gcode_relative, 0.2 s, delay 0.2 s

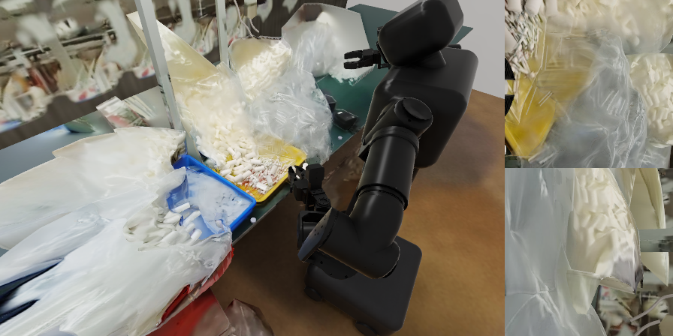R 370 -449 219, 90 34 -27, 35 -94 0, 94. L 253 181 66, 74 -64 -22, -66 -75 0, 12. Camera -10 805 765, 41 -56 -72, -81 -59 0

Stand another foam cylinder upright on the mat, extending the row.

T2 G91 G1 X0.4 Y0.2 Z-4.8 A-1.9 B-2.5 C0.1 S6.9
